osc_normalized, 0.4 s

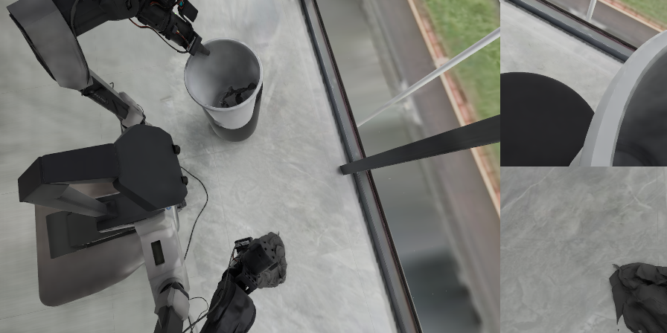R 288 -259 593, 25 0 -97, -2 -100 0, 54. L 336 363 733, 54 1 -84, 35 -91 21, 12. Camera 331 -94 1205, 5 16 -99, 95 -31 0

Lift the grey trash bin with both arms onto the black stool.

[0.006, 0.005, 0.003, 0.003, 0.001, 0.002, -0.16, -0.009, 0.279, -0.012, -0.005, -0.007, 0.112, 1.00]
